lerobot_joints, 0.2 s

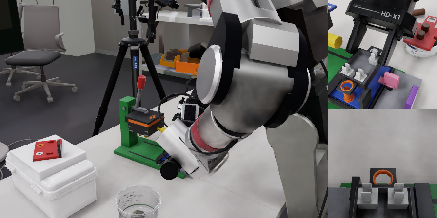R joints -28 -32 47 -81 86 -43 -2, 216 16 84, -7 82 -57, 100 8 -1, 50. L joints 27 45 -25 -110 138 27 -131, 112 139 159, 49 -77 -42, -84 -54 0, 60. Camera -308 795 590, 56 -73 -39, -79 -61 0
{"right_j1.pos": -28.5, "right_j2.pos": -32.5, "right_j3.pos": 47.0, "right_j4.pos": -81.0, "right_j5.pos": 86.3, "right_j6.pos": -42.7, "right_j7.pos": -1.6, "right_grip.pos": 57, "left_j1.pos": 27.2, "left_j2.pos": 44.7, "left_j3.pos": -25.4, "left_j4.pos": -110.2, "left_j5.pos": 138.5, "left_j6.pos": 27.2, "left_j7.pos": -131.4, "left_grip.pos": 70}

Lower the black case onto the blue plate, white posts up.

{"right_j1.pos": -28.7, "right_j2.pos": -32.1, "right_j3.pos": 46.8, "right_j4.pos": -80.1, "right_j5.pos": 86.1, "right_j6.pos": -43.0, "right_j7.pos": -2.5, "right_grip.pos": 44, "left_j1.pos": 27.2, "left_j2.pos": 44.7, "left_j3.pos": -25.4, "left_j4.pos": -110.2, "left_j5.pos": 138.5, "left_j6.pos": 27.2, "left_j7.pos": -131.4, "left_grip.pos": 71}
